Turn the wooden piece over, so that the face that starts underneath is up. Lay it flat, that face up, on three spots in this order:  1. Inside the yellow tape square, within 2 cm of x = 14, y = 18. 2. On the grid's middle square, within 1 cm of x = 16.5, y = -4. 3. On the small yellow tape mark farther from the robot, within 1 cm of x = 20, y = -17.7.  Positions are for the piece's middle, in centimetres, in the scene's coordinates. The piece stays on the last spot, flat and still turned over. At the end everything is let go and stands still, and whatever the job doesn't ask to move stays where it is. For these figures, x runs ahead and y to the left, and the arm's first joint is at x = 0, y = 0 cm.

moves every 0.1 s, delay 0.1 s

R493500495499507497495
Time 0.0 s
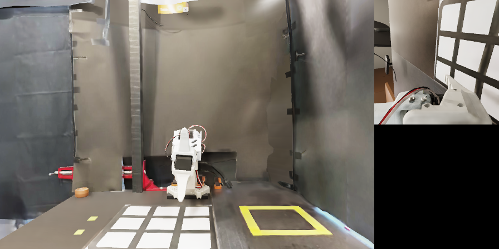C501 R498533359493561421495578562116

R486501491498513493495
R481503493500517491492
R480500495498518491494
R480500496498518491492
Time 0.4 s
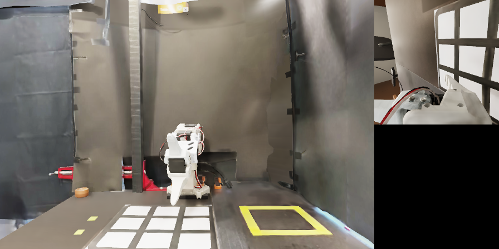C501 R492534356485560422515580558107

R479500497497517491494
R479501498496518491492
R479501499496517491494
R478500500496517492492
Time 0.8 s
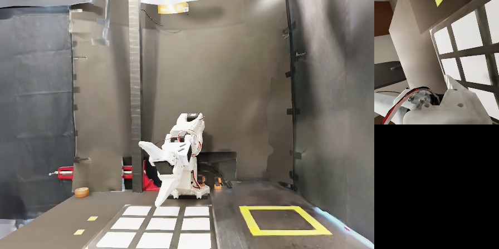C501 R485534356474559423535580549099

R478500501495517492494
R478500502495518492492
R478500503495517492494
R477500504494518493491
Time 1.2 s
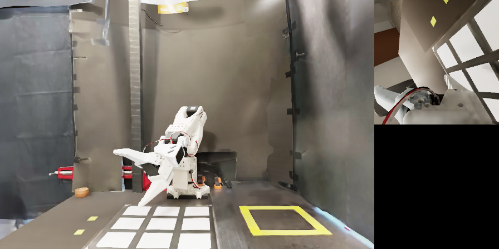C501 R477534356463557427554578533090

R477500504493518492494
R477500506493517493492
R477500507493517493494
R477500508493517493492
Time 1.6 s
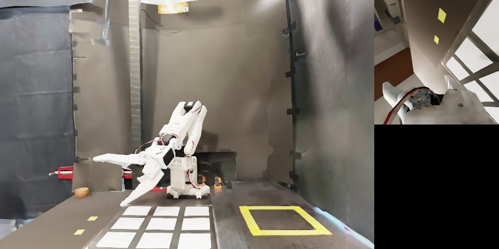C501 R468534358451554432567573511081

R477500509492517493494
R478501510492517494492
R478501511492517494494
R478500512492517494492
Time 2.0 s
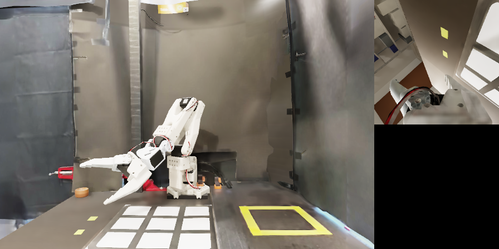C501 R460534362441552439573567486072

R478500513491517495494
R479500514490517495491
R480501515491517495494
R480500516490517496492
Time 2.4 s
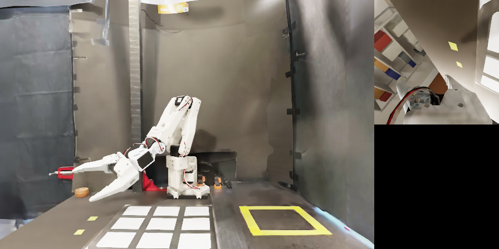C501 R452534367431550447572558461062

R480500517490517496494
R480501518490517496492
R481501519490517497494
R482501521490517497500
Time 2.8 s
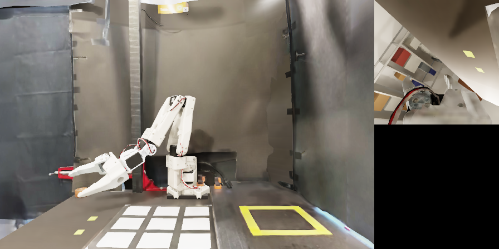C501 R444534374423547457563547438053

R482501521489517498500
R483501522489517499500
R484502523489516498500
R485502524489516499500
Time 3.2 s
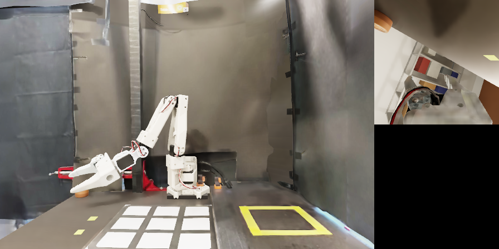C501 R438534383416544469547534419051

R486501525489516500500
R487502526489516500500
R487502526489516501500
R490503525489515501500
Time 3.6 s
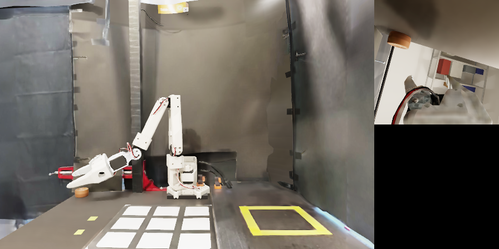C501 R433535392410540482527520406051

R492502522491513501500
R493502518493510501500
R496501511496506501500
R497502509496505502500
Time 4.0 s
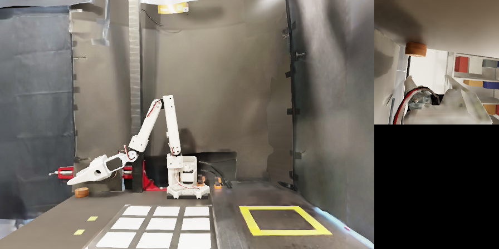C501 R430536400408537493512509401051

R497502509496505503500
R497503510496505501500
R497502509496505501500
R497502509497505502500
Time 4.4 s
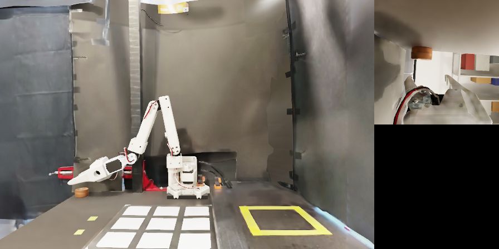C501 R429536403406535496506505400051

R498503508497504502500
R498502508496504502500
R498501505498503501500
R499501503
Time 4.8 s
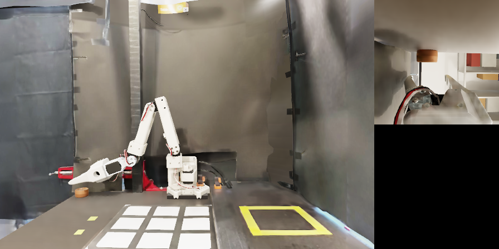C501 R428537405406533499501501400051

hold
hold
hold
hold
hold
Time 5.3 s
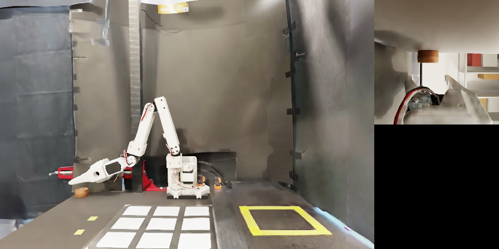C501 R428537406406533499501501400051

hold
hold
R499507500499500503500
R499514501499500505500
R501519501
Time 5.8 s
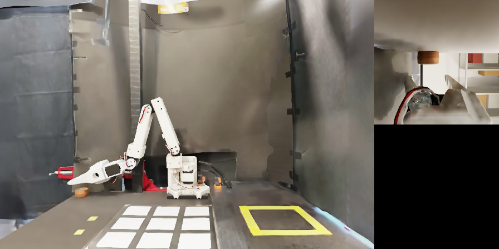C501 R428538406404529500500500400051

R501517500500500500500
R501512500
R501510500
R500508500
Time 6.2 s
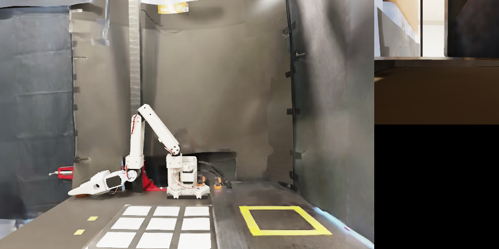C501 R428544406404527500500500400050

R500507500
R500503503500501500488
R500500506500502501488
R500500508500503501491
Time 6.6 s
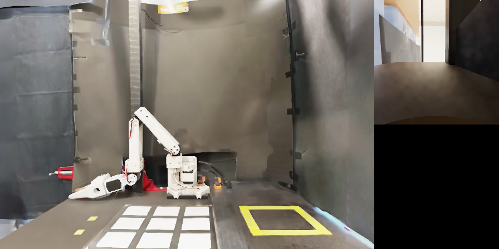C501 R428546407404527501499500400044

R500501506
R500500503500501500461
R500500502500501499462
R500500502500501499474
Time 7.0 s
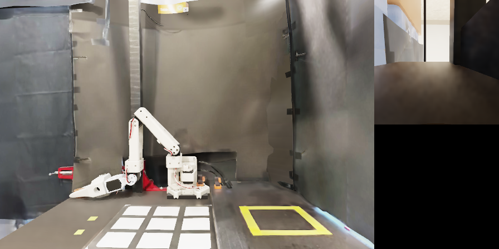C501 R428546408404527502498500400027

R500500502500501500474
R501501502500501500474
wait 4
R503496496503498493490
R507492491505495487490
R510489484508491488490
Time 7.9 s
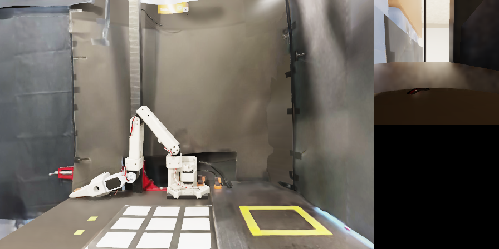C501 R428544408406535502498501400027

R513491477510486489490
R515494473511484490490
R515494472512482492490
R516496473512481492490
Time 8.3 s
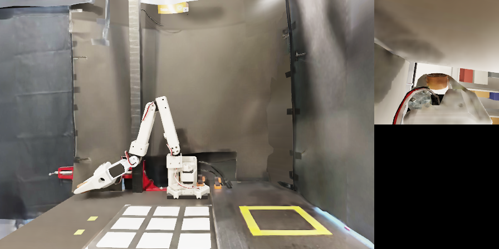C501 R434542402413549495514515402027

R516496473512481493490
R517497474512481495490
R518498475512480495490
R518498477512480496490
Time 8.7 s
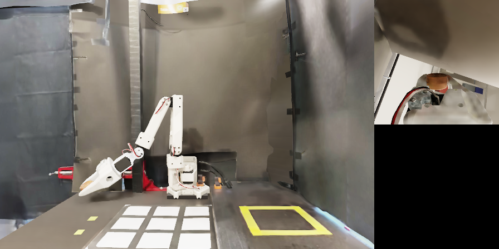C501 R439541393420559484538527411027

R518498478511480497490
R519499478511480497490
R519499479511479497490
R519498480511479499490
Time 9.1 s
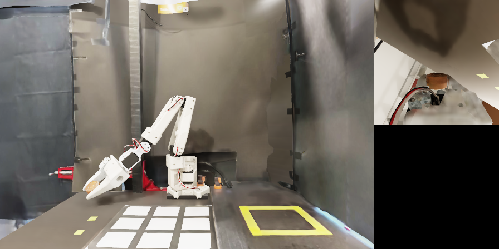C501 R445540387427564477556536425027

R519499481511479499490
R519500482511479499490
R519500483511479500490
R520500484510478501490
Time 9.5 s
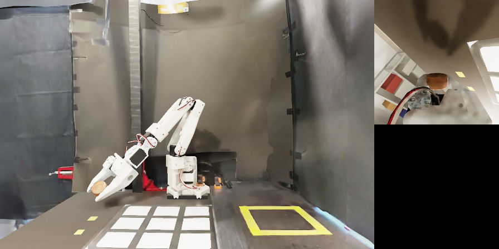C501 R451539381435570469572544447027

R520500484510478501490
R520500485510478501490
R520500486509478502490
R520500487509478503490
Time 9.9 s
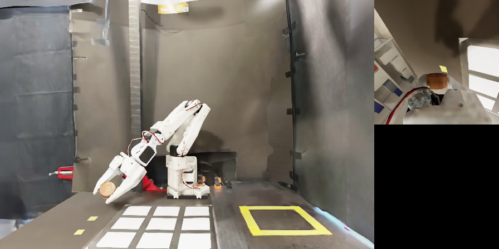C501 R457539376443573463582551474027

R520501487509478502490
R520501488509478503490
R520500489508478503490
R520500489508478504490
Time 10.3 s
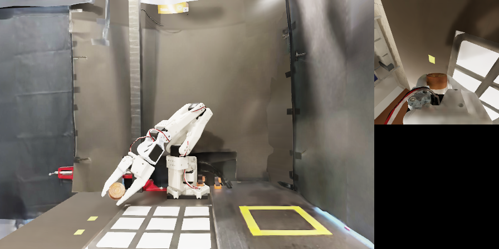C501 R463539372451576458584555502027

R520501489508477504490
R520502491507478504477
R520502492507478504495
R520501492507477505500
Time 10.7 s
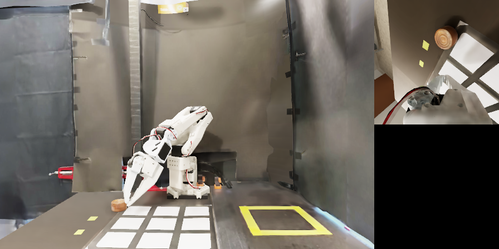C501 R470539369458578453576558528000

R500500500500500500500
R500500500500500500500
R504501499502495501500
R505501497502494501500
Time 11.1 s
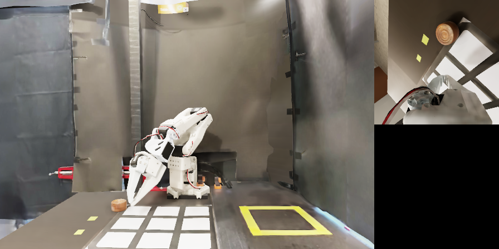C501 R471538368459578452573559535000

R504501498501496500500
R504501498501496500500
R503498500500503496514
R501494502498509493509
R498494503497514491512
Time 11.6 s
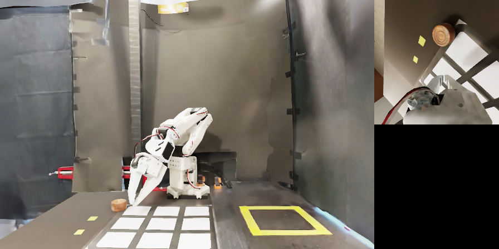C501 R472539369462581455576555534005

R497495503496515492506
R497497504497515492512
R497498504497516492509
R497498505497516491513
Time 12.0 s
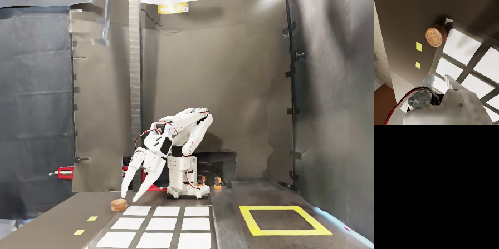C501 R471537371462583458587547514018

R497499505497516491509
R496499505497516492513
R497500505497516492509
R497500505497517492512
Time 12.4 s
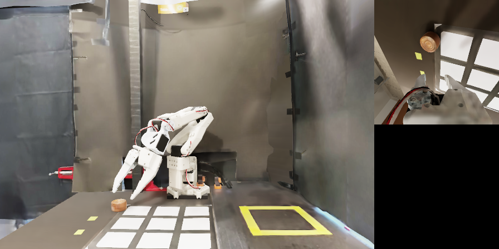C501 R469537373463585464593535487035

R497500505497517492508
R497500505497516492513
R498500505497516492509
R498500505497517492511
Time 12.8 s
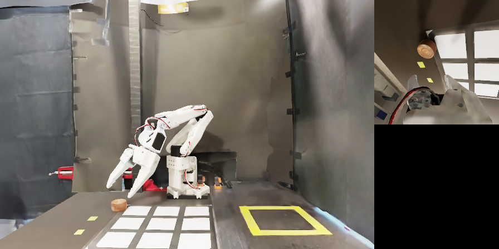C501 R468537375464587468591525466047

R498500505497517493507
R498501505497517493500
R498501505497517493500
R498501505497517493500
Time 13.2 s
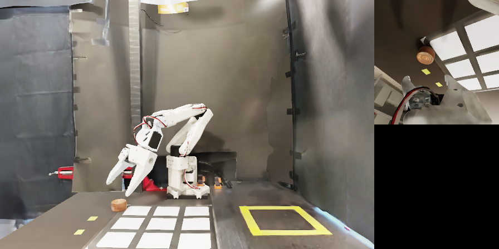C501 R467537377465589472581514443056

R498501505497517493500
R498502505497517494500
R498503505496516495500
R499503503498509497500
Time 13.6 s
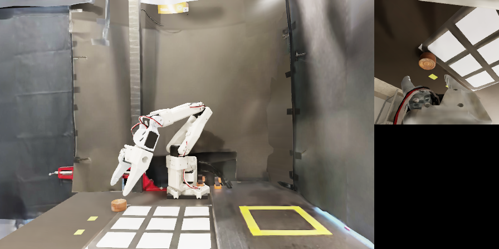C501 R466538380466591476565504424056

hold
hold
hold
hold
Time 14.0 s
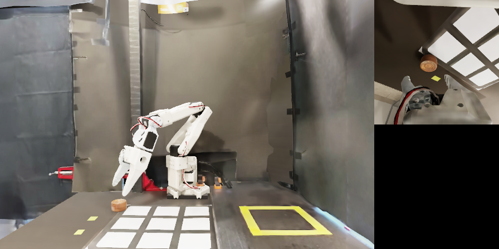C501 R466538380467592477561502421056

R500507500
R499514500499501500500
R500517501
R501516502
R501512502
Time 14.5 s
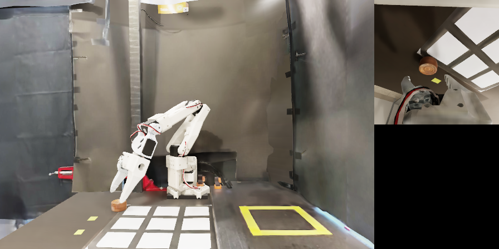C501 R465542379465590476560502420056

R502511502
R501510501
R501508501
R500504504500503499482
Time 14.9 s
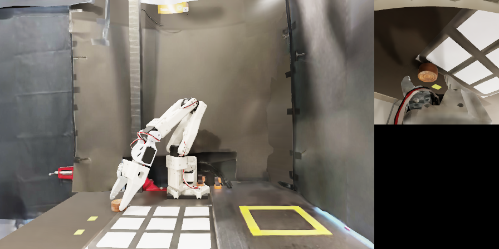C501 R464546380465591476560502420056

R498501506500505499482
R497501507500505499487
R498500505500503500500
R499500502500501500461
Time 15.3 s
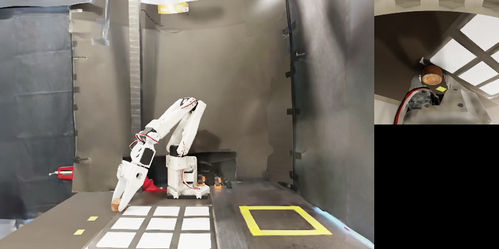C501 R463546381464591478555502417039

R500501501500500500462
R500500500500500500470
R501500500500500500470
R501501500500500500470
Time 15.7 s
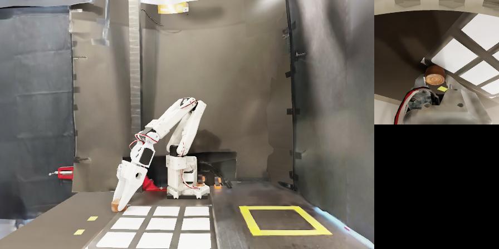C501 R463546382464591478555502416031

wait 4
R498492499
R495485497
R485487491
R476490486
R481496489
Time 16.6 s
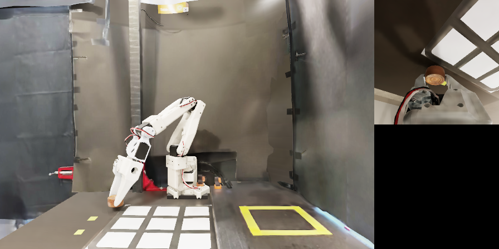C501 R461543380465591479554502416031

R485500491500501500490
R487503493
R488504494
R489502495
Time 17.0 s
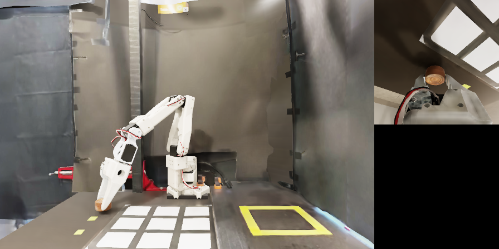C501 R455545377467592480554501416031

R490501495
R492502496
R494504497
R495505498
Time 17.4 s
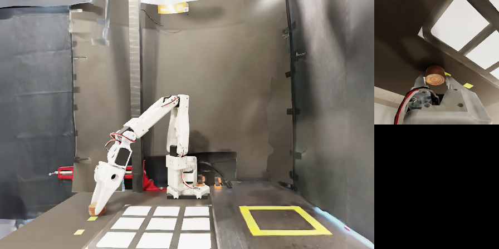C501 R453546376467592480554501416031

R495504498
R497503499
R499502500
hold
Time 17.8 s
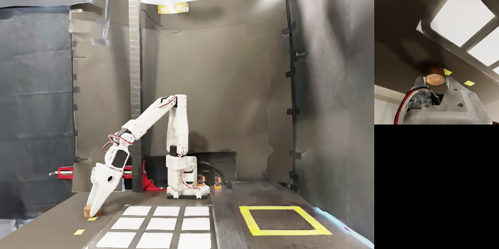C501 R451546375464591478553501416031

hold
R500501500501499500514
R500501499501499500514
R502501497501498499524
R502497494500497501516
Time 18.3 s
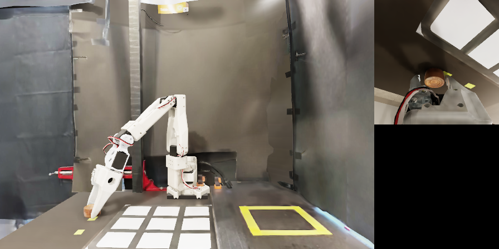C501 R452547375465592479553501416047

R502491494497497505509
R499484495493498510500
R498483495490498515500
R499487495489498516500
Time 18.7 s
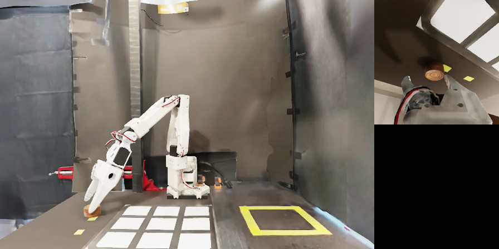C501 R451543374455585473553501415055

R500490495489498516500
R500492495489498516500
R500493496489498516500
R500493496489498516500
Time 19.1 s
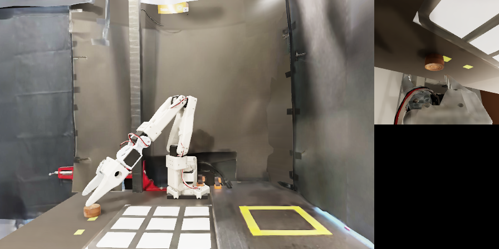C501 R450540373439570462554501416055

R500494496489498516500
R500496496490498515500
R502499496491498514500
R502499496491498514500
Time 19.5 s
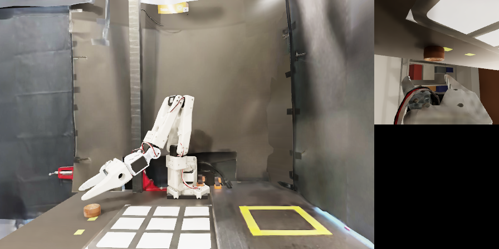C501 R448536372423541451554501416055

R503501498495498507500
R503503499
R503500498
R502500497
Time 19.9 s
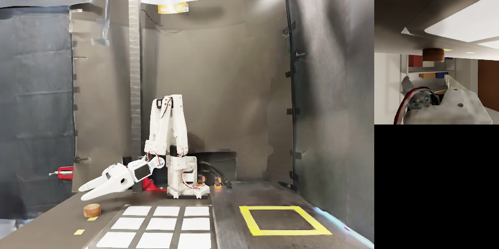C501 R448537372421535449554501416055

R502499497
R502499498
R501499498
hold
